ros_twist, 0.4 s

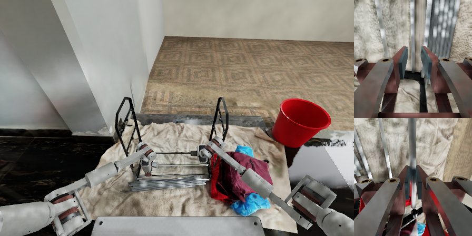R 680 -126 158, 55 -2 -84, 84 1 55, 9. L 600 168 75, 10 1 -99, -99 -2 -10, 23. Base. Camera 113 1 1029, 71 0 -71, 0 -100 0

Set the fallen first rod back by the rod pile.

right_twist: {linear: {x: 0.000, y: 0.000, z: 0.000}, angular: {x: 0.00, y: 0.00, z: 0.00}}
right_gripper: {position: 0.006}
left_twist: {linear: {x: -0.001, y: 0.000, z: -0.020}, angular: {x: 0.00, y: 0.01, z: 0.00}}
left_gripper: {position: 0.019}
cmd_vel: {linear: {x: 0.000, y: 0.000}, angular: {z: 0.000}}
